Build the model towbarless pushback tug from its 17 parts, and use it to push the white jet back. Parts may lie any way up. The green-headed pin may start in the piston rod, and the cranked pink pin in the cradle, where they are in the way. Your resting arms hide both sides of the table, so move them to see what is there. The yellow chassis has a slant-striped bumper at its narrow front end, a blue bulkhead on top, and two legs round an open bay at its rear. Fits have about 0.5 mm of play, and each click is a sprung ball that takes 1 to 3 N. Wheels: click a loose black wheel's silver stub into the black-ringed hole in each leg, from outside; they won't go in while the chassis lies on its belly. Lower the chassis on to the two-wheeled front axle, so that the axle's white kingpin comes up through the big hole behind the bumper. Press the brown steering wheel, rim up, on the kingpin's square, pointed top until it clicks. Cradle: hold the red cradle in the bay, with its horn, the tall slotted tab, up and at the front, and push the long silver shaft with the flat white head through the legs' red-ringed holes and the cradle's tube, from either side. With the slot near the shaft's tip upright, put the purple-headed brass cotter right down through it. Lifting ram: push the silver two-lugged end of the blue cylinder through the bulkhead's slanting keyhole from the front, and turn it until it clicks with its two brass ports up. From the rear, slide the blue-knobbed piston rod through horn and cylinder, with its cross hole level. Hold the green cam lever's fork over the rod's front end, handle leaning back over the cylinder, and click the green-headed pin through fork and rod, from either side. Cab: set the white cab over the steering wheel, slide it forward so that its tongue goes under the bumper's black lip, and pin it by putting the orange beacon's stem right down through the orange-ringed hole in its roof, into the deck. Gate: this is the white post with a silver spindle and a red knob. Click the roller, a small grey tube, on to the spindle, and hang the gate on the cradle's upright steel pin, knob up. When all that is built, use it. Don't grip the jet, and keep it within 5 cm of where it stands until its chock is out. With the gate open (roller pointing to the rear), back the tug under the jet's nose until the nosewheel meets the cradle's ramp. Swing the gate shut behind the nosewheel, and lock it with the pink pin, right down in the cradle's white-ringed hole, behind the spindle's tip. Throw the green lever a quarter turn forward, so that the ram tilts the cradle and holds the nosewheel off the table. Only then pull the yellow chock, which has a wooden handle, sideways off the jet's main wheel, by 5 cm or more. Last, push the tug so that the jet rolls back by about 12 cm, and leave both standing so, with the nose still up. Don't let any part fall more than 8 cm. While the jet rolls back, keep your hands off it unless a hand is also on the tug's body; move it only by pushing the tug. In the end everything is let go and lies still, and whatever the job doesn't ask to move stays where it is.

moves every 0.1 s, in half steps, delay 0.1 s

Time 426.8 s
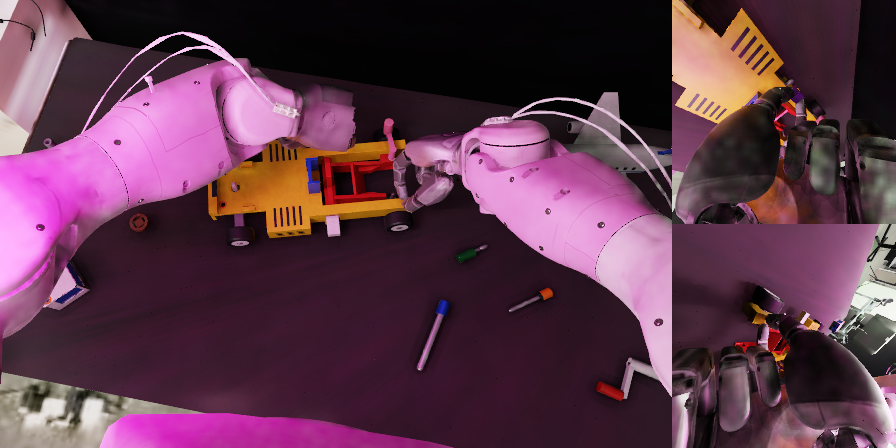C572 R525687320469588465509466406005e572593253 L495682343494591542598496521011e427597273

hold
Le502490502
Le503490504
hold
